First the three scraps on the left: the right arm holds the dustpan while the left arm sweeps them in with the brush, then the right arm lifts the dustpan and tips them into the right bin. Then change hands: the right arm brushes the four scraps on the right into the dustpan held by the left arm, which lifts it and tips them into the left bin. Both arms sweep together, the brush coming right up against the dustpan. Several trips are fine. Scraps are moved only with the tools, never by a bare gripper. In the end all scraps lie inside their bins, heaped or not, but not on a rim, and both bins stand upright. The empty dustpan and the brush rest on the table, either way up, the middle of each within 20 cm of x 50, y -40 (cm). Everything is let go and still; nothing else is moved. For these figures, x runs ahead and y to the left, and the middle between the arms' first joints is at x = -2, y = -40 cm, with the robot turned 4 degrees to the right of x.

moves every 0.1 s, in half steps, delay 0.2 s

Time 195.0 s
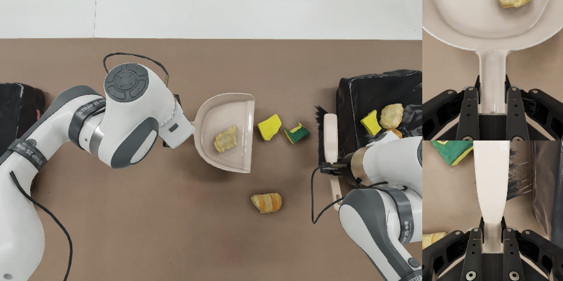C583 R589693251497600497600502492024e605577145 L482692282515599496491497400030e409602185

R516498507506502494490 L498486520507502504490
R516498507506502494490 L496486518507500504490
R516498507506502494490 L496486518507500504490
R514496505506502494490 L497488514
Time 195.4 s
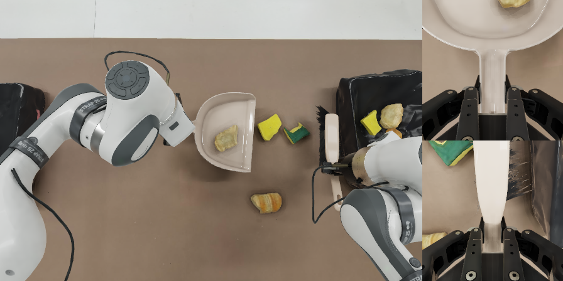C583 R590693251497600497600502491024e605577145 L483692283515599496491497400030e410603186

R510496504504500496490 L500492508
R504498501 L500496503
hold
hold
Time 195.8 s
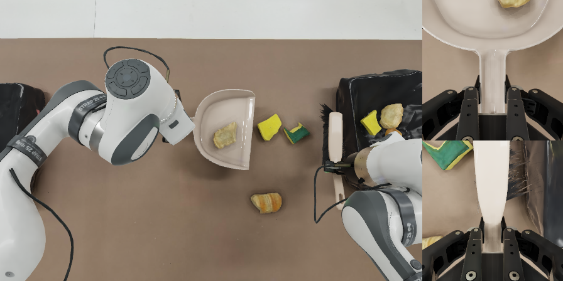C583 R592692252499600500600501490024e606577144 L482690285514599499490500401030e410603186

hold
hold
hold
hold
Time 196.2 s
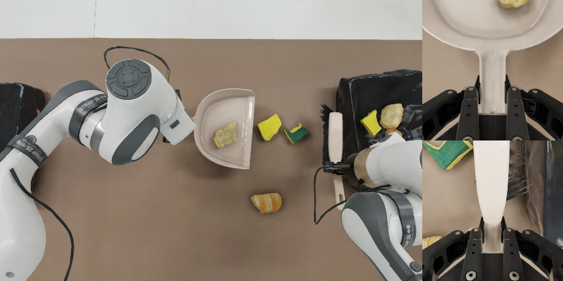C583 R592692252500600500600500490024e606577144 L482690285513599499491500400030e410603186

hold
R493526502 L510524498499500507490
R486552503 L520550497499500516490
R483568503 L530564498499500518490
R482578505 L535570501500500517490
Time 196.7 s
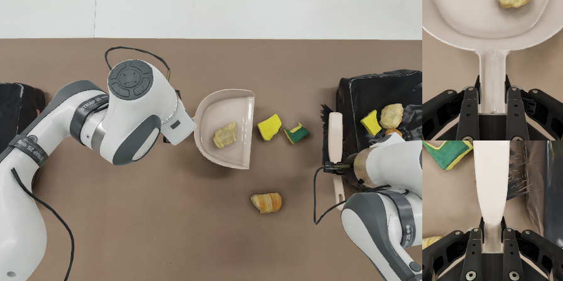C583 R591693251500600500600500491024e605577144 L482691285512599499491500400030e411604186

R485568507 L528556505502500513490
R487556510 L517540508502500510490
R462536514 L514520508
R435520516 L516504507
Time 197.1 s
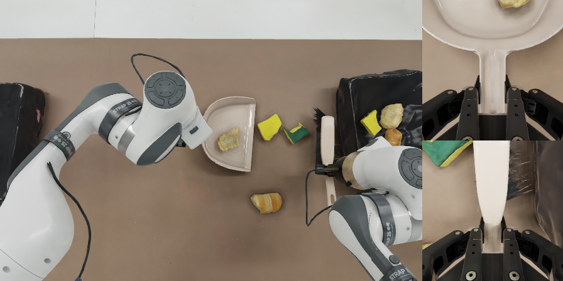C583 R590702251501600501600499491024e604578147 L487701284504600498491499400030e415608189

R411512518 L521500504
R399508519 L526500502
R394508524 L530500501
R396512525 L531502502
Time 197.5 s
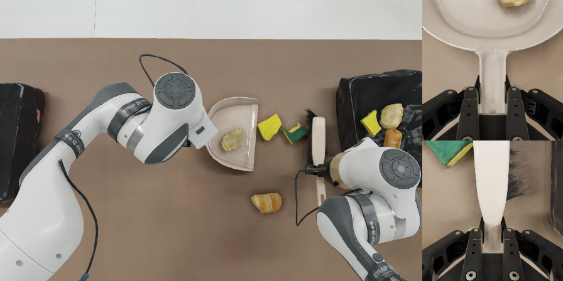C583 R583704251501600501600499491024e602579150 L490703284503600498491498400030e418611191

R396512525 L530502504
R397514523494502503490 L530502504
R397512523494502503490 L530502504
R397512521493504502490 L530500504
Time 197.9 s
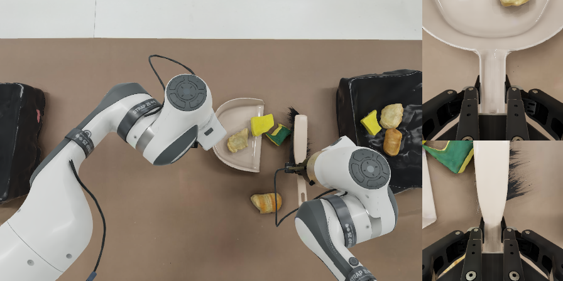C583 R569704252501600503600499492024e598580152 L494703283502600498491498400030e420612191

R401504519493504502490 L530500504
R404500516493502502490 L527500504
R413500516492502500490 L527500504
R418502513492502500490 L524500504
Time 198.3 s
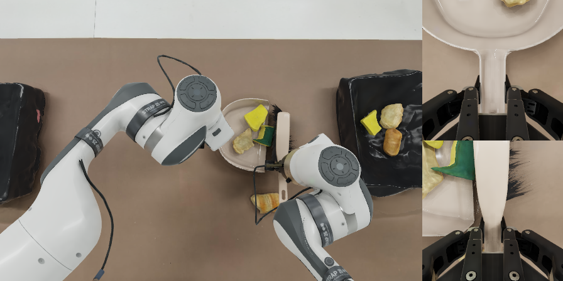C583 R556703254501600504600500491024e595581155 L498703283502600498491498400030e423614192

R442508511492502500490 L517500505
R463512509492502500490 L509500505
R503496506492502500490 L499494507501502496490
R533476501492502500490 L492490506501502493490
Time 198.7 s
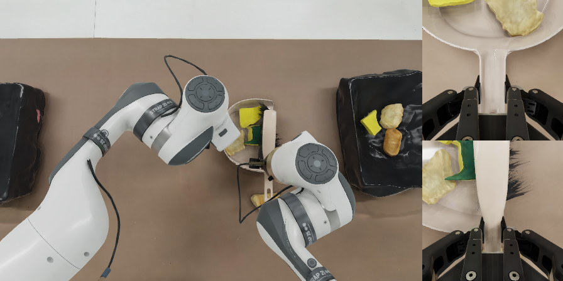C583 R546702255500600504600500491024e592583157 L502703283502600498491498400030e424616192

R555458497493500502490 L485486505501502487490
R569444494493500502490 L483480503500502483490
R557446461493500502490 L484462490498504484490
R541456428494502503490 L485444478498506487490
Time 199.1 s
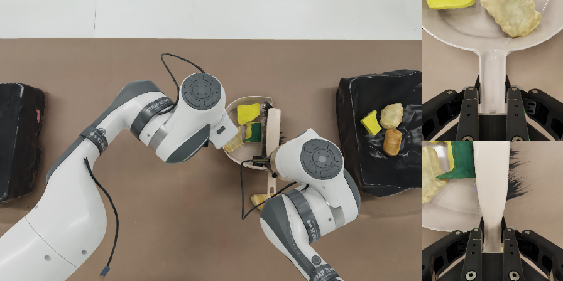C583 R550699257501600503599499489024e593582156 L500702285504600499492499400030e423616192

R523470409494502503490 L489434468500508492490
R519482393494504503490 L480438448500510494490
R516490388496506502490 L470450430500512497490
R513496388496508502490 L460462420499514499490
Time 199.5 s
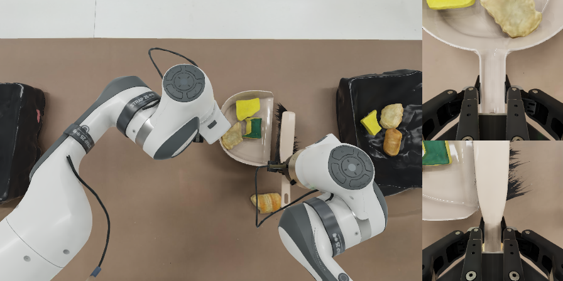C583 R557693251501600502599500487024e598579148 L499697286509600499492500400030e420613192

R513498388497508500490 L450476416499514499490
R513498391499508501490 L446486415500514497490
R513498396500508500490 L446492415500514497490
R513498396501508501490 L444496414501514499490
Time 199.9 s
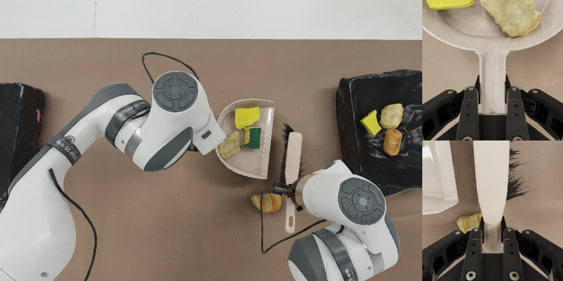C583 R560692236501600500599499483024e603576137 L496691279510599498487499401030e416606187

R512496398501508501490 L444496414501512499490
R512496404503508503490 L447494416501512499490
R507494429503506503490 L455494432501508499490
R504492438503504503490 L458494440503508500490
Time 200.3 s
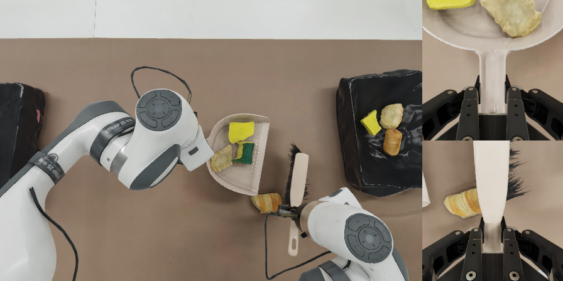C583 R562693221502600499598498478024e608575126 L490691270510599496480498402030e411598181

R502492446502504504490 L462496447504506498490
R499494452 L466496451503506497490
R498494456 L468498455503506497490
R495492462500504503490 L469496460
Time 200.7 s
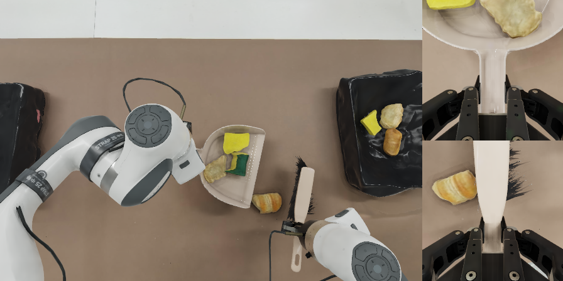C583 R564693212502600500597498476024e612576117 L487691264510599496477498403030e409593175

R492492465 L472496462
R491490469 L475496465
R491490469 L477496467503502497490
R491490469 L475496468
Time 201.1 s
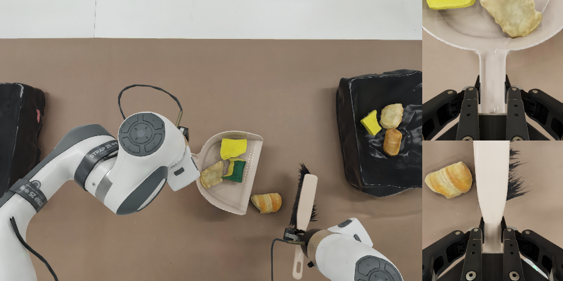C583 R565694208502600501597498474024e614577112 L485691261510599496475498403030e408591172

R491490472497502506490 L475496471
R490490476 L477496475
R488488480 L480496478
R485488483 L484496479
